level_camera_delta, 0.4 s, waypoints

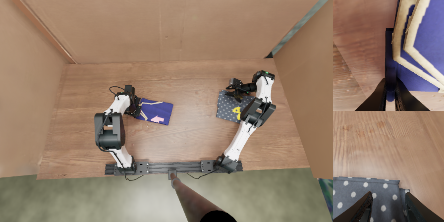R 396 870 444, -69 71 17, 21 -3 98, 43. L -216 908 294, 2 100 -4, 98 -2 -19, 12. Camera 930, -1 94 33, 100 1 0

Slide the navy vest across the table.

R500500500500500500501 L375493502504501502488
